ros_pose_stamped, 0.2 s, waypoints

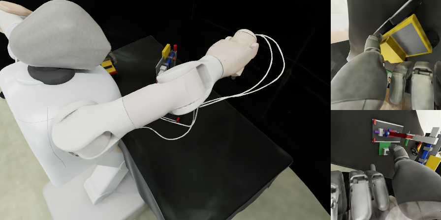R 566 -163 271, -49 13 -86, -87 -9 48, 57, tips -53 -64 202, -49 -132 201, -22 -78 97, -3 -80 91, 16 -85 80. L 312 425 86, -20 -18 -96, 96 -22 -16, 75, tips -54 56 198, -54 145 199, -25 78 97, -3 80 93, 15 86 83. Camera -18 -594 950, 36 49 -79, 80 -61 -1
right_pose: {position: {x: 0.5656, y: -0.1633, z: 0.2712}, orientation: {x: 0.700, y: -0.664, z: -0.229, w: 0.125}}
right_gripper: {position: 0.0568}
right_thumb: {thumb_x: -0.0529, thumb_y: -0.0639, thumb_z: 0.2016}
right_index: {index_x: -0.0495, index_y: -0.1316, index_z: 0.2009}
right_middle: {middle_x: -0.0218, middle_y: -0.0783, middle_z: 0.0973}
right_ring: {ring_x: -0.0026, ring_y: -0.0796, ring_z: 0.0907}
right_little: {little_x: 0.0157, little_y: -0.0855, little_z: 0.0802}
left_pose: {position: {x: 0.3124, y: 0.4248, z: 0.0855}, orientation: {x: 0.768, y: 0.626, z: -0.139, w: 0.007}}
left_gripper: {position: 0.0748}
left_thumb: {thumb_x: -0.0545, thumb_y: 0.0558, thumb_z: 0.1984}
left_index: {index_x: -0.0537, index_y: 0.1447, index_z: 0.1987}
left_middle: {middle_x: -0.0246, middle_y: 0.0784, middle_z: 0.0975}
left_ring: {ring_x: -0.0029, ring_y: 0.0801, ring_z: 0.0934}
left_little: {little_x: 0.0150, little_y: 0.0855, little_z: 0.0829}

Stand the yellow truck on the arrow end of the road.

right_pose: {position: {x: 0.5649, y: -0.1640, z: 0.2708}, orientation: {x: 0.700, y: -0.665, z: -0.230, w: 0.124}}
right_gripper: {position: 0.0593}
right_thumb: {thumb_x: -0.0525, thumb_y: -0.0648, thumb_z: 0.2015}
right_index: {index_x: -0.0490, index_y: -0.1304, index_z: 0.2008}
left_pose: {position: {x: 0.3125, y: 0.4247, z: 0.0856}, orientation: {x: 0.768, y: 0.626, z: -0.134, w: 0.005}}
left_gripper: {position: 0.0583}
left_thumb: {thumb_x: -0.0520, thumb_y: 0.0613, thumb_z: 0.1986}
left_index: {index_x: -0.0514, index_y: 0.1391, index_z: 0.1990}
left_middle: {middle_x: -0.0247, middle_y: 0.0784, middle_z: 0.0974}
